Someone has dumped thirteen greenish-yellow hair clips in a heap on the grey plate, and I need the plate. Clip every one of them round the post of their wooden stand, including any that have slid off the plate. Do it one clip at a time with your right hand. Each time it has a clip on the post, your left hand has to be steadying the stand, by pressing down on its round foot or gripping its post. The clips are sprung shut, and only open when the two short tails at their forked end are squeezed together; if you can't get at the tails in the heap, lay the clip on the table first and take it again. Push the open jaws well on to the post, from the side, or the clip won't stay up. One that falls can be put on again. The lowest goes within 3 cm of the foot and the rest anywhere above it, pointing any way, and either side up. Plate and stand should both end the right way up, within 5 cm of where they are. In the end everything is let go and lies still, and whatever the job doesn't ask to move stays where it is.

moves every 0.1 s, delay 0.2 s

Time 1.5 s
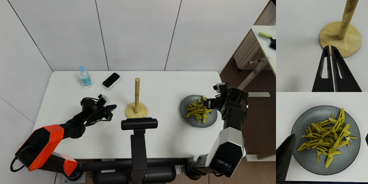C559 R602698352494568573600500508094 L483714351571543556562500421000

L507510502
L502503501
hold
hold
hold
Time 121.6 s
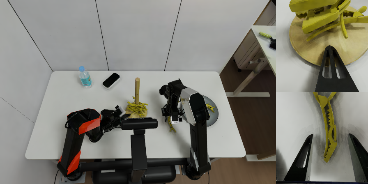C559 R555738341502594467400503500045 L495742351576537554558502418000

R499496490515536485500 L494522494493500506500
R499498489516536488500 L494522493494500506500
R500498489517537491500 L494521493494500506500
R501499489517537493500 L493521494493500506500
R501499489518537496500 L493522494493500506500
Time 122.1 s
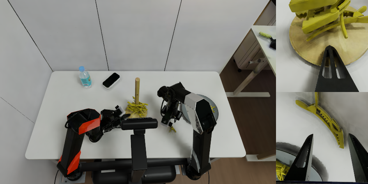C559 R556735339511599490425515564045 L495742351576536554558502418000

R500499489518538498500 L493521494493500506500
R500499489518538501500 L494521494494500506500
R500499489518537503500 L494521493494500506500
R501499489518537506500 L494521494493500506500
R501499489518537508500 L493521494493500506500
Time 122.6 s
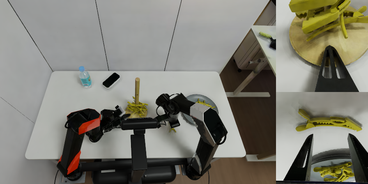C559 R556734335514598514487488598045 L495742351576537554558502418000

R501500490518537511500 L493521494494500506500
R500500490518535512500 L494521494494500506500
R501500490517535515500 L494521493493500506500
R501500489516534517500 L493521494494500506500
R501499490516534520500 L493521494494500506500
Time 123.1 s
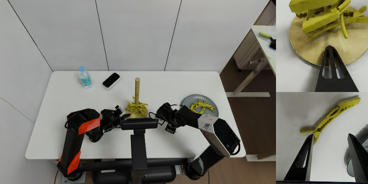C559 R557733332511593535550465579045 L495742351576537554558502418000

R500499490515533521500 L493521494494500506500
R501500490514532523500 L493521494494500506500
R501500491513530524500 L493521494493500506500
R501505492511525521500 L494521493494500506500
R500510493509521519500 L494521493494500506500
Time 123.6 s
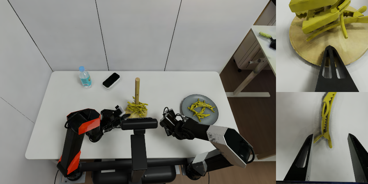C559 R557733328505584554596480522045 L495742351576537554558502418000

R501517494504511510500 L493521494494500506500
R501521495501502502500 L493521494494500506500
R501514497 L493521494494500505500
R502507498 L493521494494500505500
L494521494493500506500
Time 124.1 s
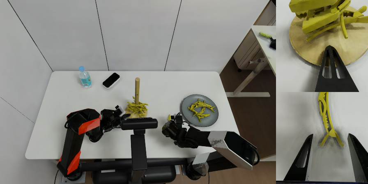C559 R557738326501579562600501497045 L495742351576537554558502418000

L494522494493500506500
R500502499 L494521493493500506500
R500502499 L494521494494500506500
L493521494494500506500
L493521494494500506500
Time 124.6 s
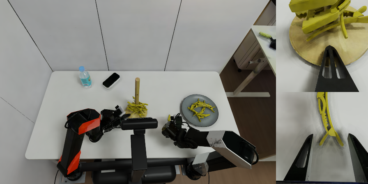C559 R557739326501579562600501497045 L495742351576537554558502418000

R500507498 L493521494493500506500
R499514496499499500500 L494522494493500506500
R500517496 L494522493494500506500
R501515498 L494521493494500506500
R501509499 L493522494493500506500
R501504499 L493522494493500506500
R501502498498500500460 L493522494494500506500
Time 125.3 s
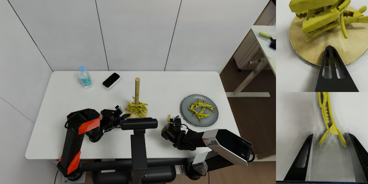C559 R557744326501579562600501497045 L495742351576537554558502418000

R501502498498500500460 L494522494494500506500
R500502498499500500468 L494522494493500506500
R500502498499500500477 L493522494493500506500
R500502498499500499477 L493522494494500506500
R500502498499500499477 L494521493494500506500
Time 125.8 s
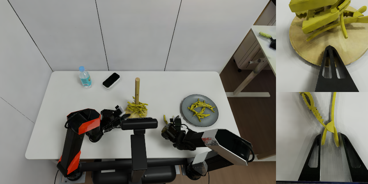C559 R557744326501579562600501497023 L495742351576537554558502418000

R500502498 L494521493493500506500
R500502498 L493522494493500506500
R500502498 L493521494494500506500
R500502498 L493521494494500506500
R500502498 L494521494493500506500
R500502498 L494521494493500506500
R500502498 L494521493494500506500
R500502498 L493521494494500506500
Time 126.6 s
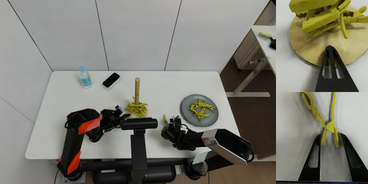C559 R557744326501578562600501497023 L495742351576537554558502418000

R500502498 L493521494494500505500
R500489498 L493521494494500505500
R500475498 L494522493494500506500
R497460502500496501490 L494522494493500506500
R491450507502493503490 L494522494493500506500
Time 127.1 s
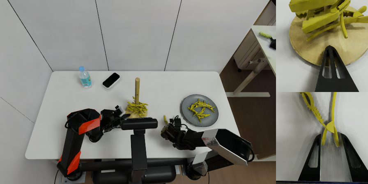C559 R558742324504581559600497498023 L495742351576537554558502418000

R482450513503479504490 L493522494493500506500
R474454517503466503490 L494522494494500506500
R473457521504463504490 L494522494493500506500
R473458522504463504490 L494522494493500506500
R473461524503464503490 L494522494494500506500
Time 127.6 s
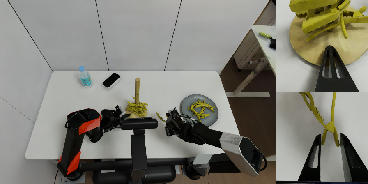C559 R548722328474581553590500544023 L495742351576537554558502418000

R472464525502466502490 L494521494494500506500
R471478527502479501490 L493521494493500506500
R470490529502491501490 L493521494493500506500
R476500521501496500490 L494521494493500506500
R480501515 L494521493493500506500
